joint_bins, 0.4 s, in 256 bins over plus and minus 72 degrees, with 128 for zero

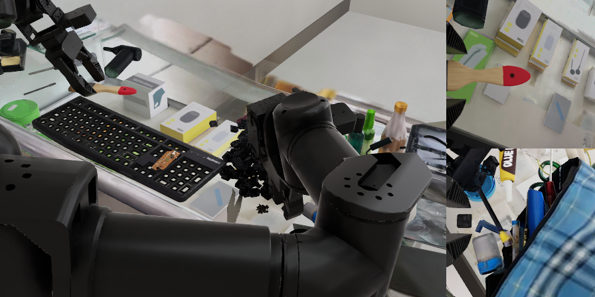R joints -85 -58 92 -102 -162 10 -71, 501 -245 15, 22 1 -98, -54 -83 -13, 31. L joints 65 143 20 -59 82 -4 -43, 622 358 15, 32 -37 -87, -90 -42 -15, 54. Camera -152 -551 667, 67 45 -59, 56 -83 0

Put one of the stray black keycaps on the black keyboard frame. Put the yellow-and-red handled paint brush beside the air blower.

128 128 128 128 128 128 127 0 127 128 128 128 128 128 128 36
